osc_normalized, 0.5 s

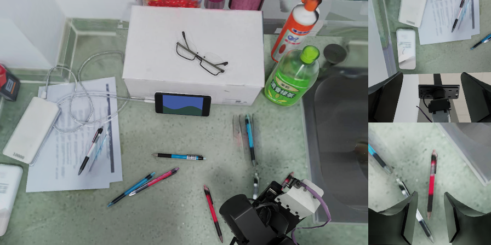R 275 -230 71, 68 -48 -56, -56 -83 3, 39. L 271 355 310, 47 0 -88, 1 -100 0, 87. Camera 220 -15 760, 31 2 -95, 8 -100 0

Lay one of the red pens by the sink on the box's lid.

[0.003, 0.014, -0.093, -0.007, -0.043, -0.040, 0.12, 0.000, 0.000, 0.000, 0.000, 0.000, 0.000, -1.00]
